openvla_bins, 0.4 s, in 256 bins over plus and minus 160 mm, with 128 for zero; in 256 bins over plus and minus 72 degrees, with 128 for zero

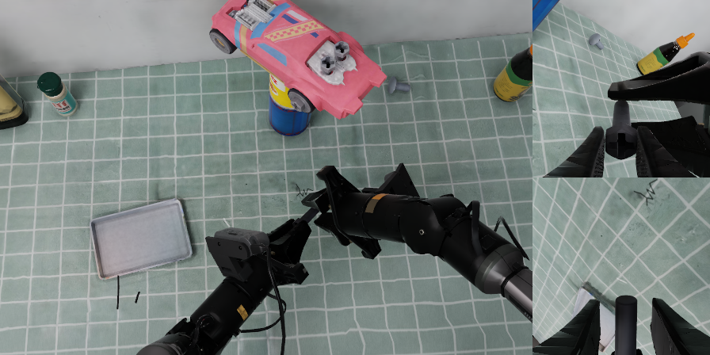R 75 46 848, -54 -3 84, 49 80 34, 30. L 42 75 830, 62 -62 48, 63 4 -77, 18. Camera 953, 0 -32 -95

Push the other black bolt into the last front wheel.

145 124 102 133 128 122 78 128 128 128 128 128 128 15
